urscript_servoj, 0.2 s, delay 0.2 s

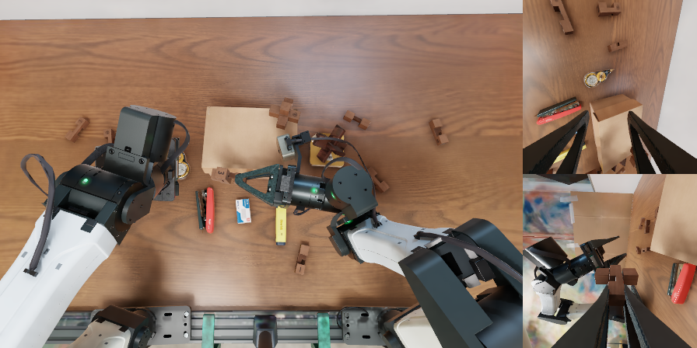R joints 29 105 27 77 -52 86, 267 42 175, 18 98 -1, 6 -2 -100, 17. L joints -21 79 58 -44 -12 -103, 312 186 161, 47 9 -88, 88 -8 47, 53. Camera 145 4 705, 25 1 -97, 0 -100 -1
servoj([0.5062, 1.8241, 0.4679, 1.3398, -0.9044, 1.4997]) # right
rq_move(206) # right
servoj([-0.3624, 1.3782, 1.0096, -0.7684, -0.2176, -1.7907]) # left
rq_move(108) # left

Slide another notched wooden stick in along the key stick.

servoj([0.6354, 1.9023, 0.5354, 1.3264, -0.9249, 1.4554]) # right
rq_move(255) # right
servoj([-0.2862, 1.5036, 1.1045, -0.9154, -0.2592, -1.8241]) # left
